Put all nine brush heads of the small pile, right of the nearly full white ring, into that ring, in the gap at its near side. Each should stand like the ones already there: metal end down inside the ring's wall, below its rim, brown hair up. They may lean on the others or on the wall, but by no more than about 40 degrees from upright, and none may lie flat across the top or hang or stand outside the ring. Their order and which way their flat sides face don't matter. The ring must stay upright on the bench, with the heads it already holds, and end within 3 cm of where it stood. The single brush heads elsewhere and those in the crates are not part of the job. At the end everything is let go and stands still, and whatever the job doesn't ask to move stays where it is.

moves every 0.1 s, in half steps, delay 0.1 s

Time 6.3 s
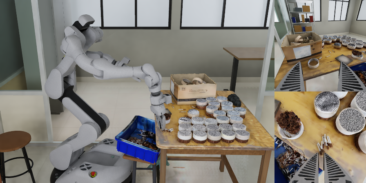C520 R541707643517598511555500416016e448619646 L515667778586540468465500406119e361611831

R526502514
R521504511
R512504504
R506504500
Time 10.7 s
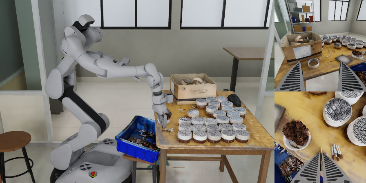C520 R544711654517598511554500416003e451619650 L515667778586540468465500406119e361611831

hold
hold
hold
hold
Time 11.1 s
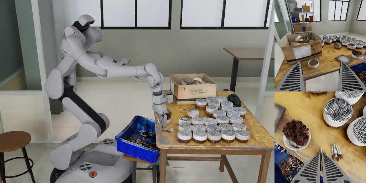C520 R544711654517598511555500416003e451618650 L515667778586540468465500406119e361611831

hold
R500498500
R500494500
R501478497491490499497
R500466496481480501497
R507450491461458497497
R512440493447442494497
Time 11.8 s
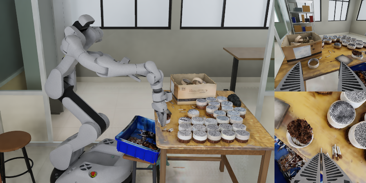C520 R544707653515599500567489427003e452614648 L515667778586540468465500406119e361611831

R515430505442432494497
R514424510438428495497
R512424526439424497497
R510424539441420496497
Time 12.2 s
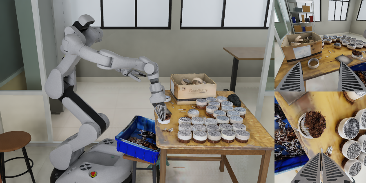C520 R544697655523593472591469471003e453605645 L515667778586540468465500406119e361611831

R506434551443418495497
R501444559443416495497
R494460566445416497497
R494472570447416496497
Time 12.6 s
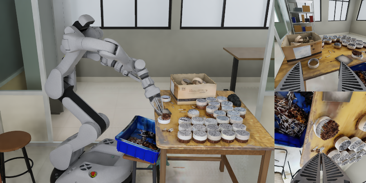C520 R542688664545578456588470537003e458589646 L515667778586540468465500406119e361611831

R497496563449418495497
R501516555454420496497
R506526540457424494497
R510532533459428494497
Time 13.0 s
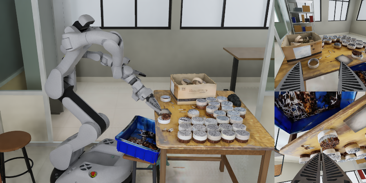C520 R540692675572561466546494588003e463579654 L515667778586540468465500406119e361611831

R510530528465438492497
R512528526471444491497e509520518
R508516521485468495497e499518496
R497510499496492500497
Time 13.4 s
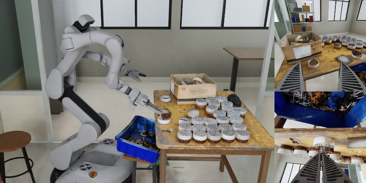C520 R541696680584552483514511598003e466579660 L515667778586540468465500406119e361611831

hold
hold
hold
hold
hold
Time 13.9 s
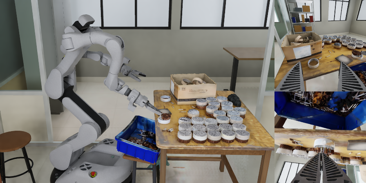C520 R541697680584552484512512599003e466580659 L515667778586540468465500406119e361611831

hold
hold
R499506498500500500509
R497514499
R497520499
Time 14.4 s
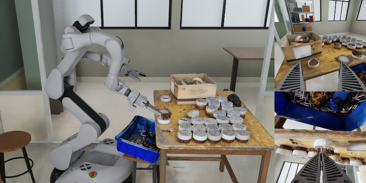C520 R541699679584552484512512599003e465582658 L515667778586540468465500406119e361611831

R498520501e488532473
R498516501e482530464
R496518489
R499510496
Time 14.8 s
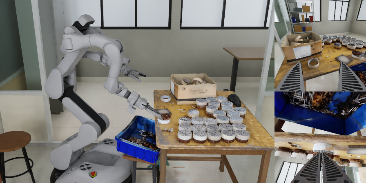C520 R540702679584552484511512599003e464586655 L515667778586540468465500406119e361611831

R501504504
R501500504500500500514e488510479
R501500504500500500506e488510479
R499502492
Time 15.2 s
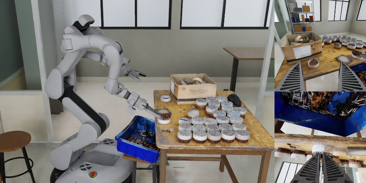C520 R540703680584552485511512599010e463588653 L515667778586540468465500406119e361611831

hold
hold
hold
hold
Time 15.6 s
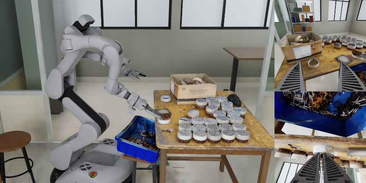C520 R540703680584552484512512599009e462588652 L515667778586540468465500406119e361611831

hold
hold
hold
hold
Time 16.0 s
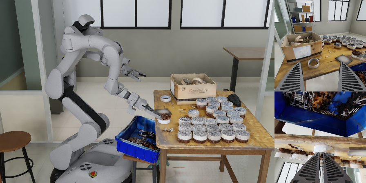C520 R540703679584552484512512599009e462588652 L515667778586540468465500406119e361611831

R496498501
R492494501501500502500
R484486504500500506500e485480469
R480474503502500510500e479466459
R476460494502502516500
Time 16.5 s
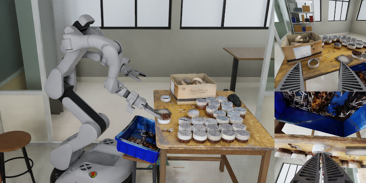C520 R537701681582555484511512599009e460584649 L515667778586540468465500406119e361611831

R477446496501502521500
R491442488510526516507
R505448479519552512507e484488480
R510466462529568509505e487522481
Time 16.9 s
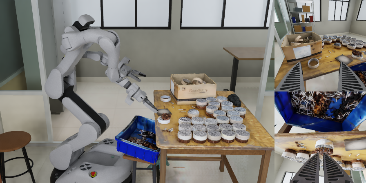C520 R535692680573565478522508597013e457575644 L515667778586540468465500406119e361611831

R513480444532576507500
R519494431539584503500
R520504427543588501500
R518516421551594500500
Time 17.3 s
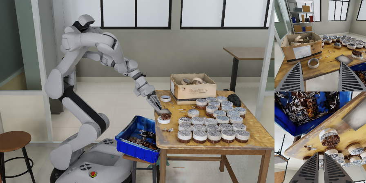C520 R541686671554575462569487571015e454583641 L515667778586540468465500406119e361611831

R520520420555596499500e486562492
R516532417559598498500e485564493
R521530424564598496500
R512548428568598499500
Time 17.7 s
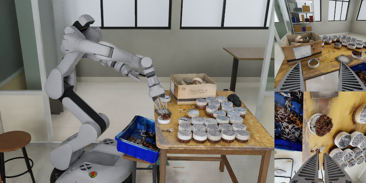C520 R548688655529592472594468493015e452597640 L515667778586540468465500406119e361611831

R506562434570598500500
R497574452572592504500
R491578465574588505500
R489574481548558504500
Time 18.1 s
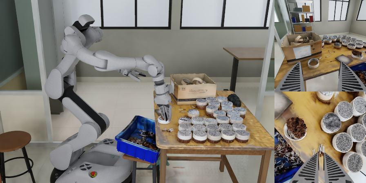C520 R551696645522597502571485431015e450609642 L515667778586540468465500406119e361611831

R488568490523528504500
R495536508511508502500
R499512509
R502502510
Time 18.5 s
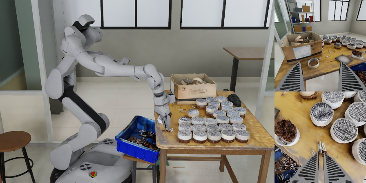C520 R549706642522596514556499417015e450615646 L515667778586540468465500406119e361611831

R501500508
R500500506
R500500506
R500500506
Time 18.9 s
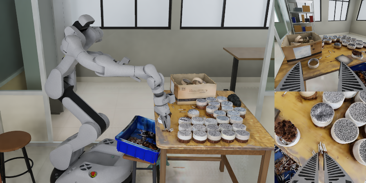C520 R549707643522596515556500417015e450615646 L515667778586540468465500406119e361611831

hold
hold
hold
hold
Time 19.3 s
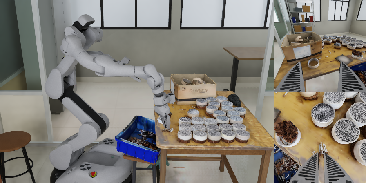C520 R549707643522596515556500417015e450615646 L515667778586540468465500406119e361611831

R511500507500498500500
R524502513500494500500
R526504512
R520502508
R509502501
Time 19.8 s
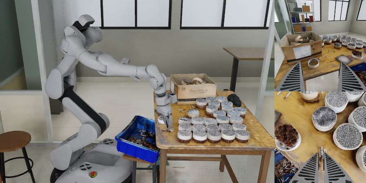C520 R553708647522596517558501419015e454614650 L515667778586540468465500406119e361611831

R502502495
R501504491
R501506491
R500506494
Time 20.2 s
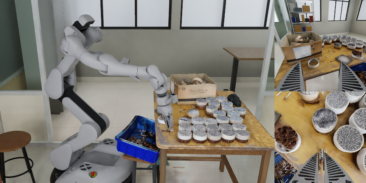C520 R553708647522596517558501419015e455614652 L515667778586540468465500406119e361611831

R497506492
R497506492
R497508491
R497508491
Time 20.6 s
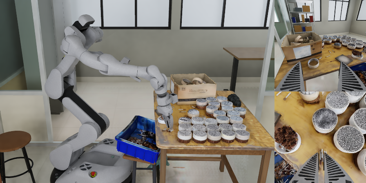C520 R554708647522596517558501419015e455615652 L515667778586540468465500406119e361611831

R497506491
R499504492
R499504492
R497504492
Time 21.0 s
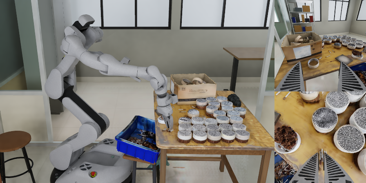C520 R554709647522596517558501419015e455615653 L515667778586540468465500406119e361611831

R497502491
R498502494
hold
hold
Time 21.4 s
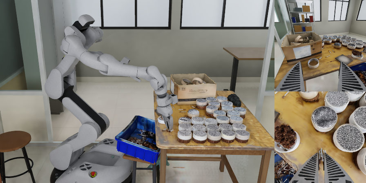C520 R553709646522596516558500419015e455615653 L515667778586540468465500406119e361611831

hold
R500502500500500500484
R500504500500500500484
hold
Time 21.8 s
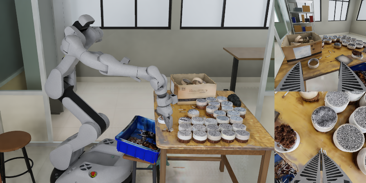C520 R553709646522596516558500419001e455615653 L515667778586540468465500406119e361611831

hold
hold
hold
hold
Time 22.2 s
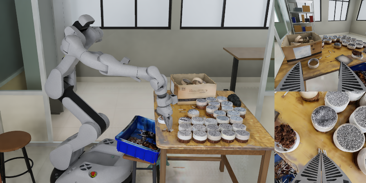C520 R553710646522596516558500419000e455615653 L515667778586540468465500406119e361611831

hold
hold
hold
hold
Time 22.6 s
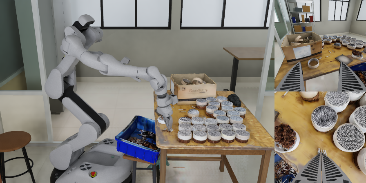C520 R553710646522596516558500419000e454615652 L515667778586540468465500406119e361611831

hold
R500496500
R503492501
R488484496500484500500
R475476490500470500500
R469478479499458498500
R465484479499450498500
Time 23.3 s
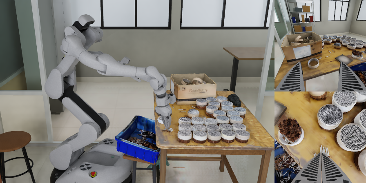C520 R550708645519596518570500428000e452614648 L515667778586540468465500406119e361611831

R465492481500454500500
R470498481502462499500
R484498487501480497500
R495496493
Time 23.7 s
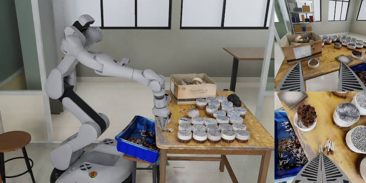C520 R543708642513596523587500451000e449613644 L515667778586540468465500406119e361611831

hold
hold
hold
R506502511500504500500
R512504521500508500500
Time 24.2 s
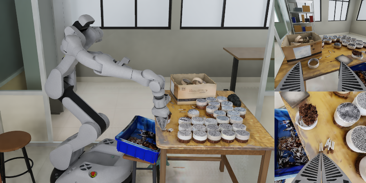C520 R543708642513596523588499452000e449613643 L515667778586540468465500406119e361611831

R512506527
R512506527
R509506518
R504506511
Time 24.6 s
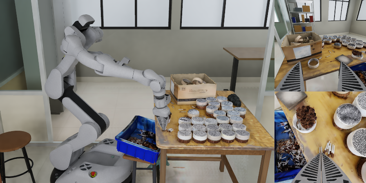C520 R545709645514597522587499450000e450614645 L515667778586540468465500406119e361611831

R503504508
R503504508e507490502
R501502504e506488498
R500500500500500500500
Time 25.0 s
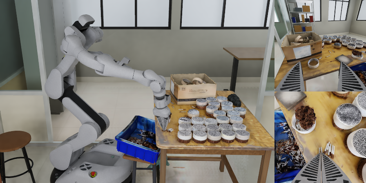C520 R545710645514597522586499450000e450614645 L515667778586540468465500406119e361611831

R500500500
hold
hold
hold
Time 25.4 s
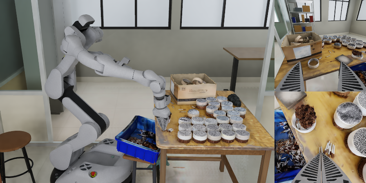C520 R545710645514597522586499450000e450614645 L515667778586540468465500406119e361611831

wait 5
R500500500503500501500
R499500496
R499502496
R494500489
R489500483
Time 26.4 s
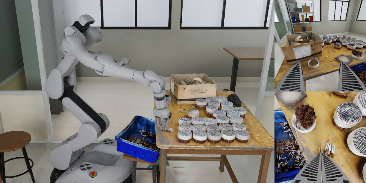C520 R545710644514596523586500450000e450614645 L515667778586540468465500406119e361611831

R487500481
R487500481e488488479
R486500480e490486478
R488494474
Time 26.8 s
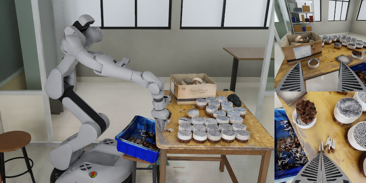C520 R542711640513596523586500450000e448613642 L515667778586540468465500406119e361611831

R488496474
R491496480
R494496489
R497496499
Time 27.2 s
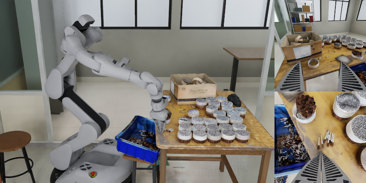C520 R540710636514596523586500449000e446612640 L515667778586540468465500406119e361611831

R499490503
R500484500
R496482489497500503515
R492484479491498505515e509474495
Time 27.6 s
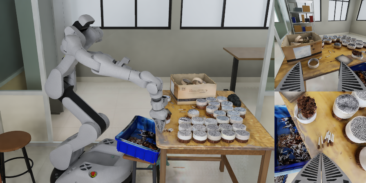C520 R539708636513597523586500450002e446611639 L515667778586540468465500406119e361611831

R494490477491498505512e510476498
R506488481494498502500
R504494488
R501498497
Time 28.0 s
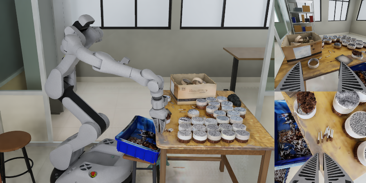C520 R538708632510598518587500451013e447609639 L515667778586540468465500406119e361611831

hold
R500498496
R500498496
R500498496
hold
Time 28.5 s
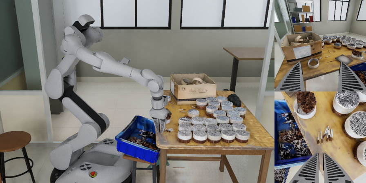C520 R538707632510598518587500451013e448608639 L515667778586540468465500406119e361611831

hold
hold
R502496523500504500500
R504494545502510499500
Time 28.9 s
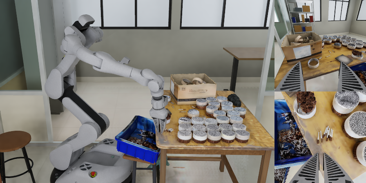C520 R538707632510598518587500451013e447608639 L515667778586540468465500406119e361611831

R506498551504512499500
R506502545503510497500
R503502526502506499500
R498502511
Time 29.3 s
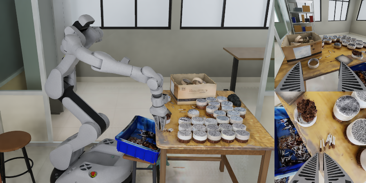C520 R539707641512598518584499446013e446608637 L515667778586540468465500406119e361611831

R500500504
R500500504
R500500504
R500500504
